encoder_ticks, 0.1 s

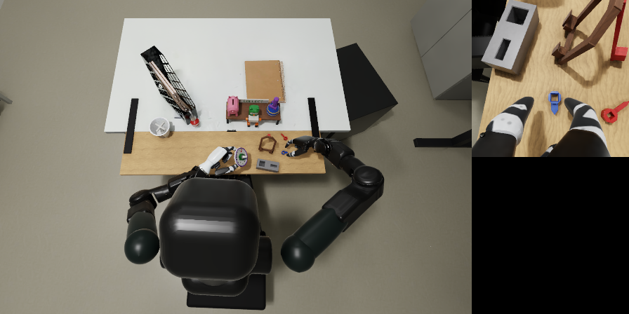R joints -72 -60 104 18 26 -10 16, 443 -274 43, -11 52 -85, 99 15 -4, 33, tips 8 45 211, 14 92 203, -3 55 138, -25 64 135, -47 75 136. L joints -30 25 -58 -8 6 9 23, 373 -48 119, -2 -100 5, 98 -1 20, 37, tips 7 47 189, 16 136 186, 25 88 133, 47 96 126, 69 107 120. Camera 31 -35 1120, 32 0 -95, 4 -100 1
1228,1362,3233,2258,2344,1938,2226,33,8,45,211,14,92,203,-3,55,138,-25,64,135,-47,75,136,1712,2336,1390,1954,2116,2152,2305,37,7,47,189,16,136,186,25,88,133,47,96,126,69,107,120

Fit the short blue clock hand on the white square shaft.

1229,1378,3239,2266,2337,1950,2228,42,7,45,211,14,92,203,-3,55,138,-25,64,135,-47,75,135,1713,2337,1389,1955,2116,2151,2303,0,7,46,188,16,136,185,25,88,133,47,96,126,69,107,120
